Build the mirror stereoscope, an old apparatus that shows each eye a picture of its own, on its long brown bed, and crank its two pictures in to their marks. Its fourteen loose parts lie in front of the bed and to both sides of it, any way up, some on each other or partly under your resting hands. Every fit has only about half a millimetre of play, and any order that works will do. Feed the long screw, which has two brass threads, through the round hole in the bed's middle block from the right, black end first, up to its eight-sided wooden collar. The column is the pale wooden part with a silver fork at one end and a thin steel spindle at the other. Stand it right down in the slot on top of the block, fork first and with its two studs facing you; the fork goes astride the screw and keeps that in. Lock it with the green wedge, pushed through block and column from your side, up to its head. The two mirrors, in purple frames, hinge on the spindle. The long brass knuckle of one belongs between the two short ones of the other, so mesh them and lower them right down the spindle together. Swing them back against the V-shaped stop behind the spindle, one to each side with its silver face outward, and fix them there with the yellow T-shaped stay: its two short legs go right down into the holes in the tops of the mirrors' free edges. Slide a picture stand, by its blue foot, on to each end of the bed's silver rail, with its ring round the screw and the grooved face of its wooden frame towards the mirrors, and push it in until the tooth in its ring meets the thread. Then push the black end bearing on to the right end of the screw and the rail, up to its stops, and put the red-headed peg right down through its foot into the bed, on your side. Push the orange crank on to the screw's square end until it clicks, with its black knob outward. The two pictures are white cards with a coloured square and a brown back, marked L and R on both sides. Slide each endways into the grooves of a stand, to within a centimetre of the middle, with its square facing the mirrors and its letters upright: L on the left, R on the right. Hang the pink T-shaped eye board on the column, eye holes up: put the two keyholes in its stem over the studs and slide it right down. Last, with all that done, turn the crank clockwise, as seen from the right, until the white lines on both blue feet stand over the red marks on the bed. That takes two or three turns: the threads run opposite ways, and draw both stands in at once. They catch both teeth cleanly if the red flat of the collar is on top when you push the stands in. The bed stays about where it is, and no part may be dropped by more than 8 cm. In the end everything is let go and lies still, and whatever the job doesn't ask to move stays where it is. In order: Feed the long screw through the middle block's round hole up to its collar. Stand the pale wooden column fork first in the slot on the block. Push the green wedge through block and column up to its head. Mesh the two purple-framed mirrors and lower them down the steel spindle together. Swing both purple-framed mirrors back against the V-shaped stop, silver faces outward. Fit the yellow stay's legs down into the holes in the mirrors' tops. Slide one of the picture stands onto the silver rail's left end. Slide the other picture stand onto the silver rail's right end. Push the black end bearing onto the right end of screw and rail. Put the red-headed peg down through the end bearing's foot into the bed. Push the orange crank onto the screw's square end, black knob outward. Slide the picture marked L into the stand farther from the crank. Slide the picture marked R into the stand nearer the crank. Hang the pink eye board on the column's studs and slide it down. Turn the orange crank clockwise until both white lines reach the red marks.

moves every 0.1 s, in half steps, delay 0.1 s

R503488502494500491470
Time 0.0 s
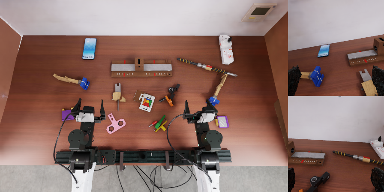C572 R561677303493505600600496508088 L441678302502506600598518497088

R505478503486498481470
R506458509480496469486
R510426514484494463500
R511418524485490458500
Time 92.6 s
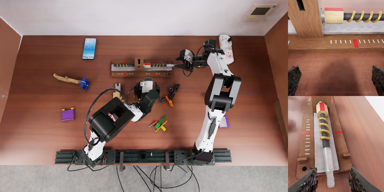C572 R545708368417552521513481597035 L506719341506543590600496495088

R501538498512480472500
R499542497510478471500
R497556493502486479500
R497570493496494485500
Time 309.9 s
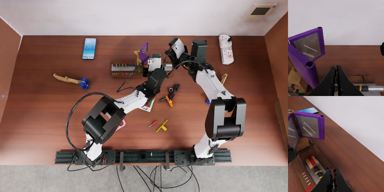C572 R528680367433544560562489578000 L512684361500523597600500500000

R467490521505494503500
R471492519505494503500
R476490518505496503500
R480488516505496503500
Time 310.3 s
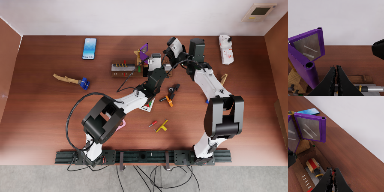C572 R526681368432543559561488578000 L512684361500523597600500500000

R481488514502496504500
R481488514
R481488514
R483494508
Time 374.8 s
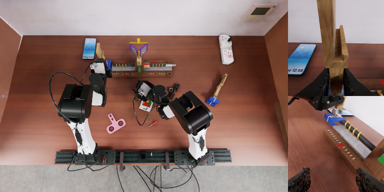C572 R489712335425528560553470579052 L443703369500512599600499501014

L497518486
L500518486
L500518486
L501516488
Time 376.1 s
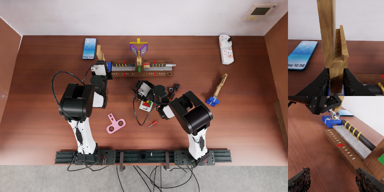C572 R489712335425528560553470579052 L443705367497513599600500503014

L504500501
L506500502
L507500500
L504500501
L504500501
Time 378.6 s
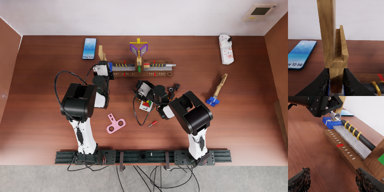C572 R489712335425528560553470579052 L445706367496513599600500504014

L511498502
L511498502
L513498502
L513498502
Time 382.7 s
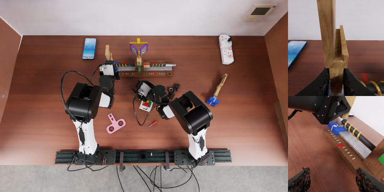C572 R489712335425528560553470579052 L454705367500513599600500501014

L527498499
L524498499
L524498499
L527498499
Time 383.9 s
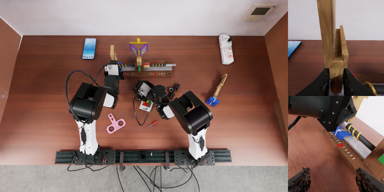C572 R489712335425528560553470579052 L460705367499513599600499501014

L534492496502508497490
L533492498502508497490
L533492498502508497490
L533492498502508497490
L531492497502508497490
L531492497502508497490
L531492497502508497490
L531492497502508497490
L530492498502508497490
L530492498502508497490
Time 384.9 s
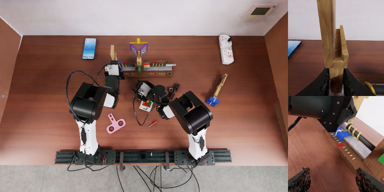C572 R489712335425528560553470579052 L460705367499513599600499501014

L526494498501506498490
L500500500500500500490
hold
L500500500
L499500502
L498500503
hold
hold
L499500502
L500500500
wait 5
L500500500500500500528
L500500500500500500528
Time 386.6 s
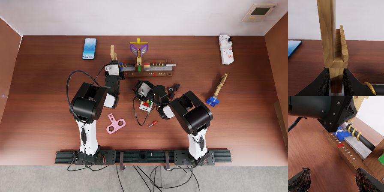C572 R489712335425528560553470579052 L461705367499513599600499501017

L497500501500498500520
L487500501501492503500
L483500501501490503500
L484500499501490503500
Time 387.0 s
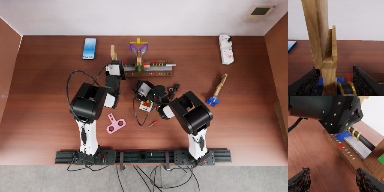C572 R489712335425528560553470579052 L463705367503513599600498498040

L486496478501490503500
L488490461501492503500
L491494460498494503500
L493484457
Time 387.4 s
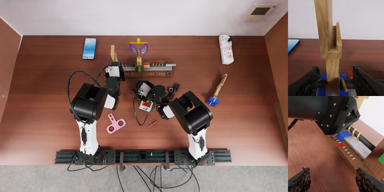C572 R489712335425528560553470579052 L462707365500514599600498501040

L493470459506496499500
L495472458506496499500
L495480465
L492482468
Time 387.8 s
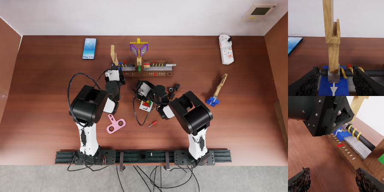C572 R489712335425528560553470579052 L462706359499513599600499501040

L492482473
L492482473502498501500
L493484474
L494482472
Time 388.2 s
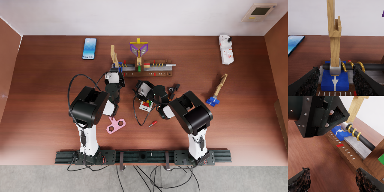C572 R489712335425528560553470579052 L461706356498514599600499502040

L495482475
L494482479
L494482487
L495482489
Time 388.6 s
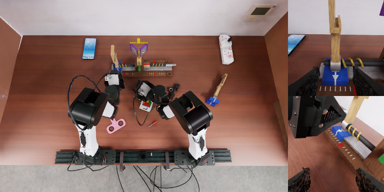C572 R489712335425528560553470579052 L461706354499514599600499502040

L495482489
L495482489
L495482489
L497486493
L498492496
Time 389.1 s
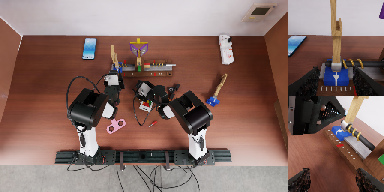C572 R489712335425528560553470579052 L461704353498513599600499502040

hold
hold
hold
hold
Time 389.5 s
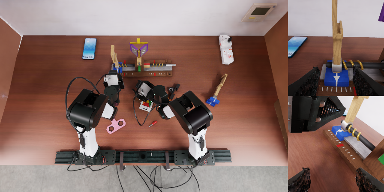C572 R489712335425528560553470579052 L461703353498512599600499502040

hold
R513484523499506502510 L488498514496502507500
R527468547495514504510 L476494529493504514500
R526458551497516505505 L475488534494506516500
R538444566493522507500 L462482539491510521500
R548446568486528507500 L456486538482514524500
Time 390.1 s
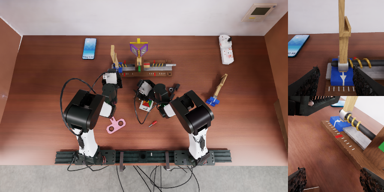C572 R492715337429536560555475580062 L457705354497519598600505502040

R559458566478532507500 L443484532478518526500
R564466559477536506500 L441476528479522524500
R563476547473536504500 L443478510476526522500
R562482537473536504500 L446480495473528518500
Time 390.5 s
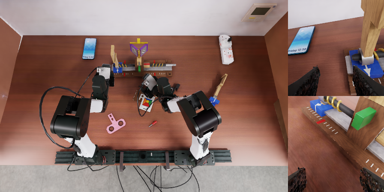C572 R501718342439550561565488575062 L446707356498538592598517495040

R564474538475536505500 L447470482475530512500
R565466539478536504500 L446460476476532508500
R547452541491530506500 L465456488488526504500
R544442542496528507500 L472446484494528501500
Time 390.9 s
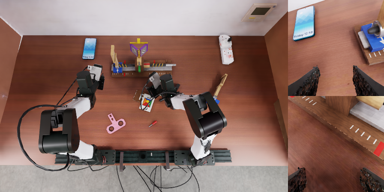C572 R511723342451566557576500565062 L435707349504558581596519482040

R546446536494528506500 L472450469489528498500
R550446536492528504500 L465450462491526496500
R552442534494530506500 L471434464497526493500
R554440531495530504500 L480430458499526490500
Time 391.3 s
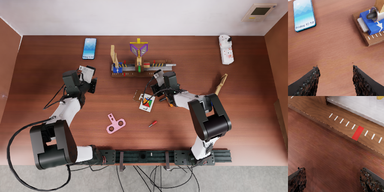C572 R518723342459573554583506555062 L430703341512568573595514471040

R553440528495530504500 L483432457501524488500
R554440527493532503500 L490428457503524488500
R555440525493532503500 L495426453504522486500
R554440524496530502500 L498428456506520484500
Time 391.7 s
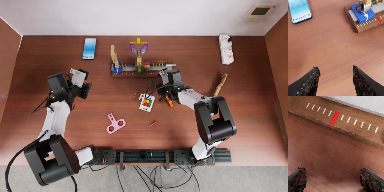C572 R526722340467580550590511543062 L427696330522572566593505463040

R556438521496532502500 L501422455511518483500
R559438513494532501500 L507422454512518482500
R556438513494532501500 L508424455512516482500
R568434517493534500500 L511422462514514483500
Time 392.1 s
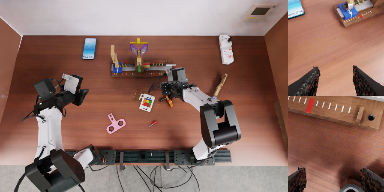C572 R534720337475587543595513529062 L427688318532571562591496458040

R579432515489538498500 L512424465516512484500
R591432525489540498500 L509440482515510488500
R595434535491538496500 L503456499514508493500
R575440538498530496500 L499472509512506493500
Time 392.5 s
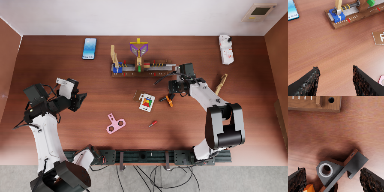C572 R546716335484593533599513510062 L429680312539568563589491455040

R575454538496526495500 L497478508509504494500
R580468532489526495500 L497480508506504494500
R590472534486526493500 L497482508506502494500
R594472532487526494500 L497486508505502496500
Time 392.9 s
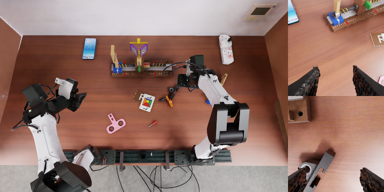C572 R558711338490596526599511496062 L429678312540566564588492453040

R596468526487526494500 L498496506
R598468522486524496500 L499498504
R600470516486524496500
R599470511486524496500
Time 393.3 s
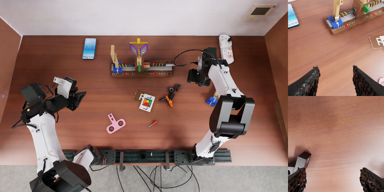C572 R572708340494599515598508481062 L429677313542564565587491452040

R599472503485522497500
R598470498485522497500
R598472491485520497500
R595472487485520497500
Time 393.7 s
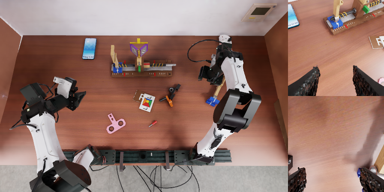C572 R586706338495600503594506468062 L429677313542564565587491452040

R589472485487518498500
R579476483488516499500
R569478483491512499500
R558480486493510500500
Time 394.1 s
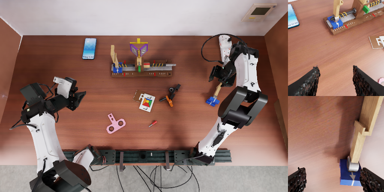C572 R598703334493600493590503457062 L429677313542564565587491452040

R548482489494508498500
R539494492497506498500
R531502494
R523506494498502499500
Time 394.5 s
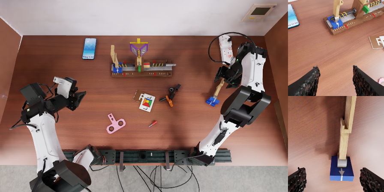C572 R603702332492599489588503453062 L429677313542564565587491452040

R521510490
R521514490497504498500
R521516487
R518518483496504499500
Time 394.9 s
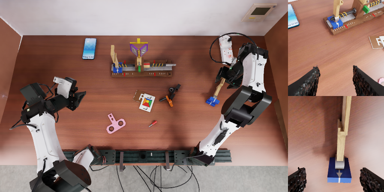C572 R604703332492599490588502453062 L429677313542564565587491452040

R517514485494504501500
R515508488
R513506492
R510502492
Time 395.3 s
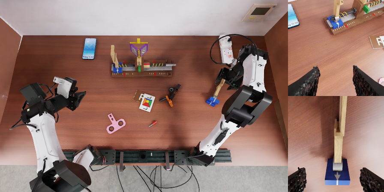C572 R605704331491599489588502452062 L429677313542564565587491452040

R512500493
R512500493
R511500495
R508500496
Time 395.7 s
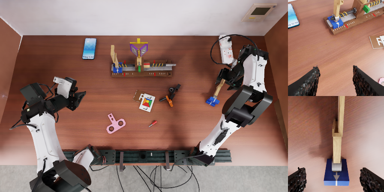C572 R606705331491599488587502451062 L429677313542564565587491452040

R504498498
hold
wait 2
R492512504502498497500
R483528508503500495500
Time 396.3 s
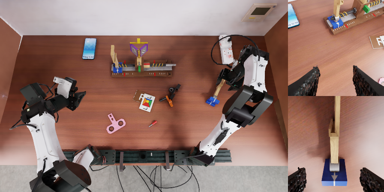C572 R607705330491599488587502451062 L429677313542564565587491452040

R478548500
R478552490496500499500
R481544489
R484528494
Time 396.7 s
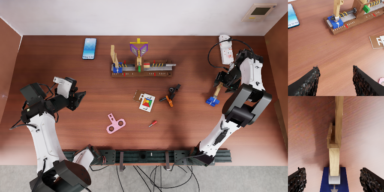C572 R606713330493599488587501451062 L429677313542564565587491452040

R484528494
R483528496
R484530494
R484524494
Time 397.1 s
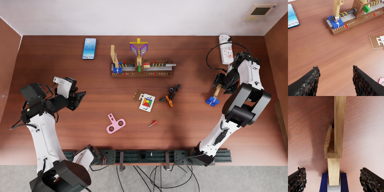C572 R606717330493599488587500452062 L429677313542564565587491452040

R484522494
R483524496
R483522496
R490518493
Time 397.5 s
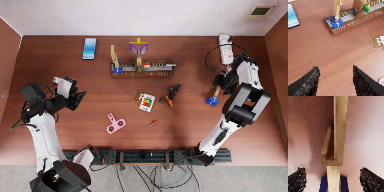C572 R606719329493599488587500452062 L429677313542564565587491452040

R494516491
R497514491
R496514492
R493512493
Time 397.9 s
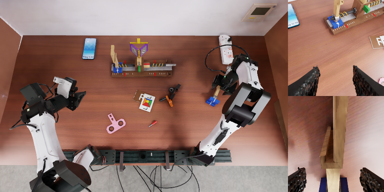C572 R606719329493599488587500452062 L429677313542564565587491452040

R493512493
R493512493
R493512493
R494512494
R493508496
R496506499
R497504501
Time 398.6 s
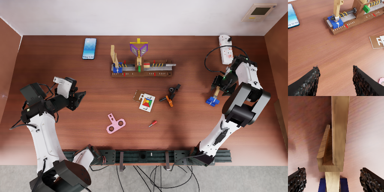C572 R605720328493599487587500452062 L429677313542564565587491452040

R497502501
hold
R498500499499500502460
R500500500499500502460
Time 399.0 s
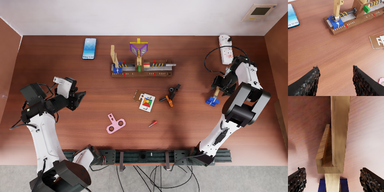C572 R605721328493599487587500452052 L429677313542564565588491452040

R500500500499500502460
R501498503500500500478
R499496504500500500487
R502496504500500500488
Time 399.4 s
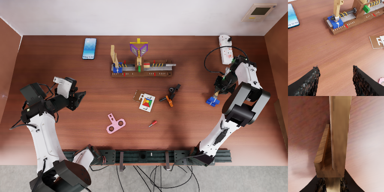C572 R605721328493599487587500452014 L429677313542564565588491452040

R502496504503500499488
R507450512508498496490
R511404519513498494490
R509404516511500495490
R506418513508500496490
R501442506507500497490
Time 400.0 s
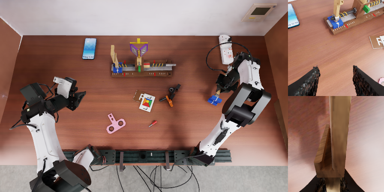C572 R605715328491598484587500452014 L429677313542564565588491452040

R503456509509500497490
R505464511511500495490
R505464511511500495490
R505464511511500495490
R505464511511500495490
R503466509511500495490
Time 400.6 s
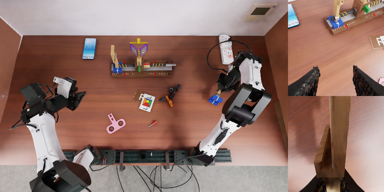C572 R605712327491598484587500452014 L429677313542564565588491452040

R504470508509500497490
R504482505
R501496503
R497504498
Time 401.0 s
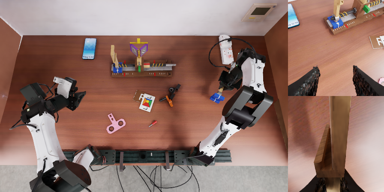C572 R606708329493599489587500452014 L429677313542564565588491452040

R497504498
R499504497
R497506498
R497504498
R497504498
R498504499
R499504497
R498504499
R498504499
R498504499
R499504497
R499504497
R499504497
R499504497
R492510509503496499490 L508526513496502499511
R483516518511494498490 L518552524488504499511
R480522523514492497490 L527576528481504499505
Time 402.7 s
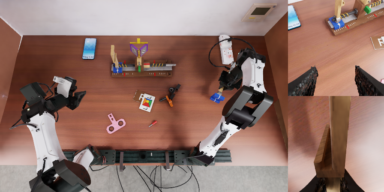C572 R606709329494599489588500452014 L429677315541563565587493452048

R474512531519490496490 L539586528481504499500
R477496542527488492490 L544584532486502503500
R482488545530490491490 L544576532488502504500
R481484547531488490490 L550564533492502504500
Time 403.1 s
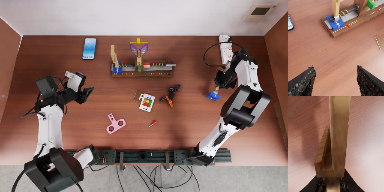C572 R603713335498600500590502457014 L434686323543566562585495447051

R481486550532490488490 L553552540499502504500
R481486540528490490490 L548542529499502504500
R483480537527492489490 L552548523497500501500
R488472540529492488490 L559554523497500501500
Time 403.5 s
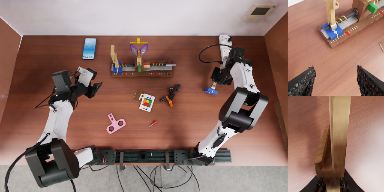C572 R601713343504599517592503462014 L443690332543564564583501444051

R489470541529492488490 L560556518496500499500
R484468538529492488490 L564562509494500498500
R482468538529492488490 L565562507494498498500
R478468536528492490490 L568562502494498498500
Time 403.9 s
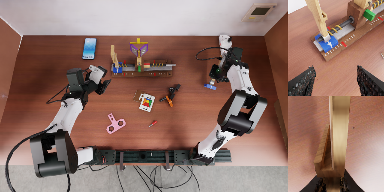C572 R600710350508594533594503466014 L453695338545560566580505441051

R478466533528492490490 L570562496494498498500
R474466531531492490490 L572560493495498497500
R474466528528490490490 L572560490495498497500
R471464526528490490490 L570558485494496494500
